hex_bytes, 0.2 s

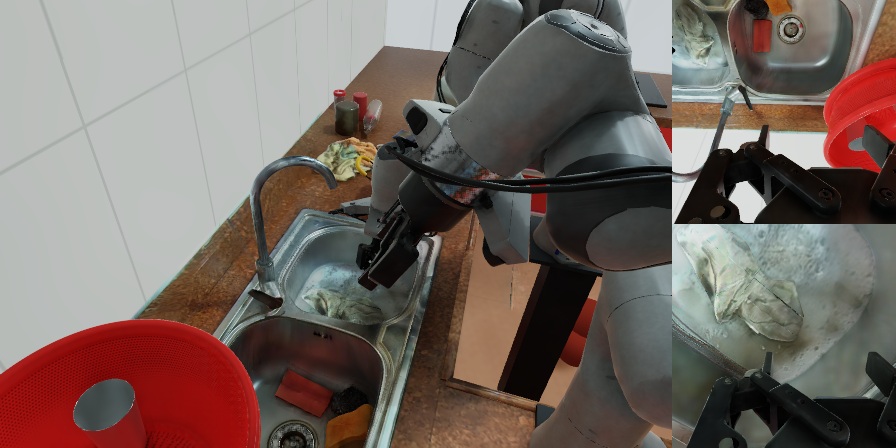R 124 795 851, 1 100 1, 93 -1 36, 87. L 50 400 449, -44 88 19, -33 3 -94, 88. Camera 793, 0 60 80, 100 0 0

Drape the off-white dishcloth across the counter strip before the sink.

7F27BE8F47F47FB5B0000800800800800800800000
